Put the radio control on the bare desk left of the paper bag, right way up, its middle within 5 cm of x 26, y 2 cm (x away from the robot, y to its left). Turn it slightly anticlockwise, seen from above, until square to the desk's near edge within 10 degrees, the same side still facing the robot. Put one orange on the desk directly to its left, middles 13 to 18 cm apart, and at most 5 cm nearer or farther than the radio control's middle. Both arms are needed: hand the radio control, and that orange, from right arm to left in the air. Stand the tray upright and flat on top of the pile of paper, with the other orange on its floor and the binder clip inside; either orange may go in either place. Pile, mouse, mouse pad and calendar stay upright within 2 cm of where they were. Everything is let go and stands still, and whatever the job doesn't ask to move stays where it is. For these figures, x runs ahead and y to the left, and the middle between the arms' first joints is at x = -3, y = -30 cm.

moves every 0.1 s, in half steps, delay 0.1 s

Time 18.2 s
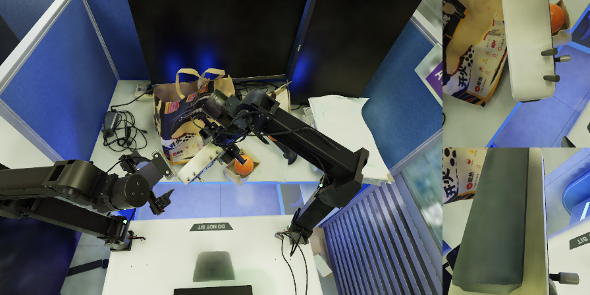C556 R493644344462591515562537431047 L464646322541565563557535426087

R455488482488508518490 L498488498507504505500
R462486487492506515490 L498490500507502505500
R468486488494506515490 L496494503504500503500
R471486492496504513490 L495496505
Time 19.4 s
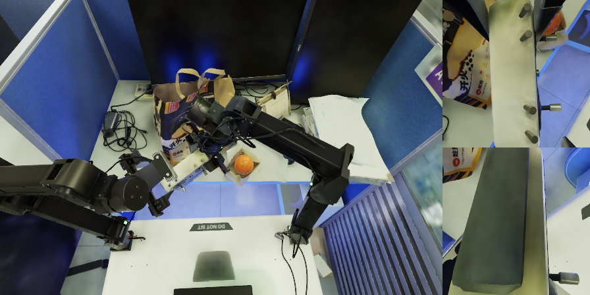C556 R484646339458590507554532422047 L465644321542565563555537425087

R488482500501500510490 L497498504
R488482498501500510490 L495498505
R488482498501500510490 L495498505
R488482500501500510490 L495500505
R490482499501500510490 L497500504
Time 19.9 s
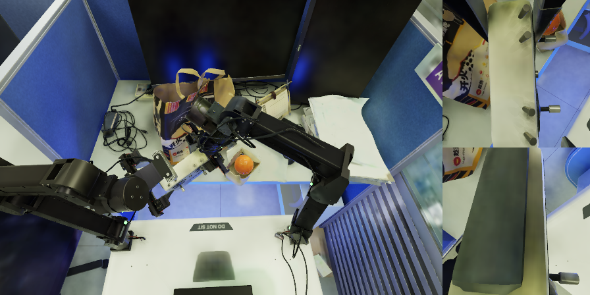C556 R484646339458590507554532422047 L465644321542565563555537425087

R490482499501500510490 L497498504
R490482499501500510490 L497498504
R490482499501500510490 L497500504
R490482499501498510490 L497500504
R490484499501498508490 L497500504
R494488499501500506490 L496498503
R496490501 L496498503
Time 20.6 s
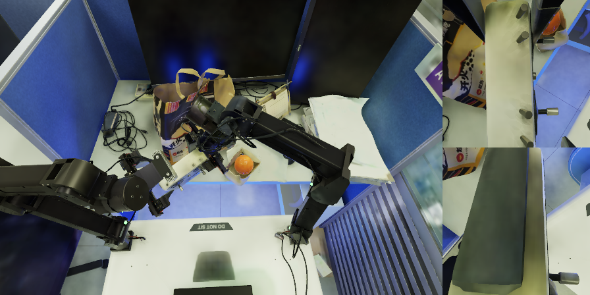C556 R483645339456589508553533422047 L465644321542565563555538425087

R496492501 L496500503
R496492501 L496500503
R496492501 L496500503
R496490501
R496492501
R498494498
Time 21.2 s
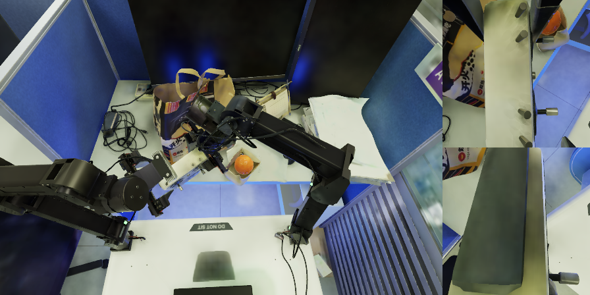C556 R483645339455589508553534422047 L465644321542565564555538425087

R498496498
R498496498
hold
hold
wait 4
